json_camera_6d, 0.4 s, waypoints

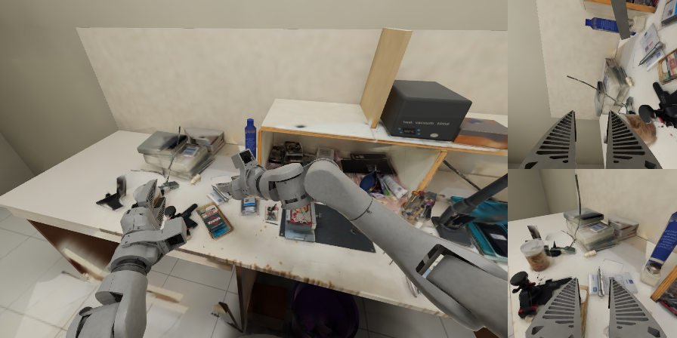R -95 48 716, -51 5 86, 79 -37 49, 54. L -277 67 588, -20 -50 84, 12 84 53, 58. Base. Camera 633, 0 -81 -59
{"right": {"position": [-0.095, 0.048, 0.716], "rotation": [-0.339, -0.928, -0.153, 0.787, -0.369, 0.494], "gripper": 0.054}, "left": {"position": [-0.277, 0.067, 0.588], "rotation": [0.973, -0.204, 0.105, 0.119, 0.840, 0.530], "gripper": 0.058}, "base": [0.000, 0.000, 0.000]}

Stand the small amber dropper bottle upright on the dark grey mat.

{"right": {"position": [-0.031, 0.010, 0.732], "rotation": [-0.072, -0.986, -0.152, 0.894, -0.131, 0.427], "gripper": 0.055}, "left": {"position": [-0.277, 0.067, 0.588], "rotation": [0.973, -0.203, 0.105, 0.118, 0.839, 0.531], "gripper": 0.059}, "base": [0.000, 0.000, 0.000]}
